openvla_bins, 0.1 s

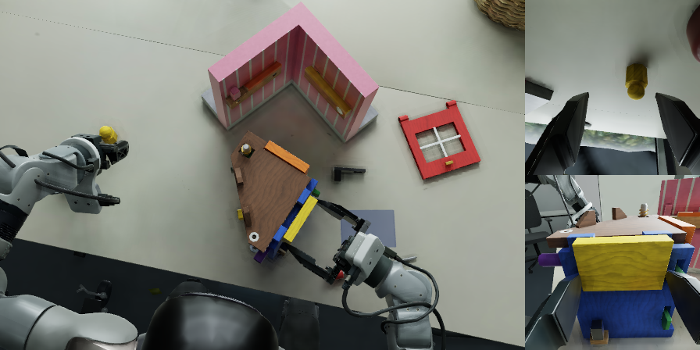R 61 75 826, -84 -54 12, 55 -80 23, 71. L -257 -47 921, 14 -25 96, -99 -9 12, 58. Camera 936, 0 -25 -97

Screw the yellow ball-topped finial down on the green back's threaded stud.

128 128 128 128 128 128 95 127 127 129 128 125 129 182
